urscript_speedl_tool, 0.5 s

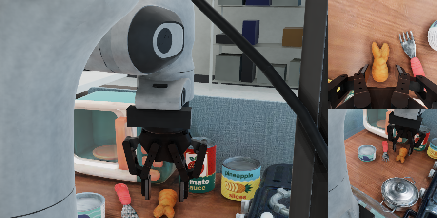R 2 305 663, 0 100 0, -99 0 13, 47. Camera 332, 0 24 97, 100 0 0

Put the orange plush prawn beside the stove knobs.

speedl(in_tool([0.000, 0.000, 0.001, 0.00, 0.00, 0.00]), a=5)
rq_move(113)
